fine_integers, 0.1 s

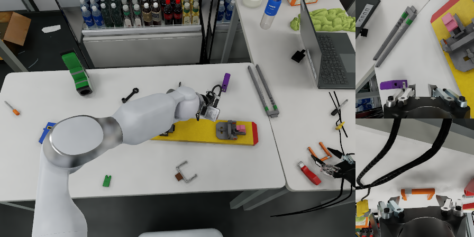R 469 -531 11, 81 31 -50, -36 93 0, 77. L 674 -137 65, 47 -48 -74, -68 33 -65, 26. Camera 168 37 896, 47 -1 -88, -3 -100 0
46902,-53072,1121,-3805,20622,2192,7717,67403,-13684,6482,-13694,24118,-10300,2568

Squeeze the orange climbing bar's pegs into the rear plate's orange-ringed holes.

47306,-53004,855,-3787,20637,2176,7698,67409,-13683,6491,-13702,24125,-10300,2481
